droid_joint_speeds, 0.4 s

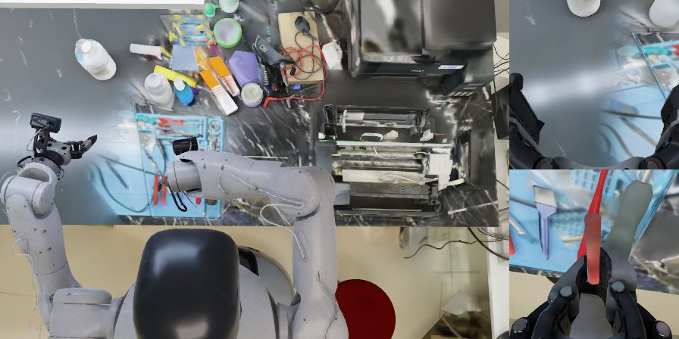R joints 18 -94 -35 -87 71 53 26, 328 59 65, 1 1 -100, 24 -97 -1, 12. L joints 89 -67 -116 -116 51 -19 -67, 447 404 173, 77 -13 -62, -16 -99 1, 121. Camera 193 -103 1484, 13 0 -99, 4 -100 0

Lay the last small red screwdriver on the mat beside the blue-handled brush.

[-0.08, -0.47, -0.02, 0.42, 0.77, 0.15, -0.44, 1.00, 0.00, 0.00, 0.00, 0.00, 0.00, 0.00, 0.00, 0.00]
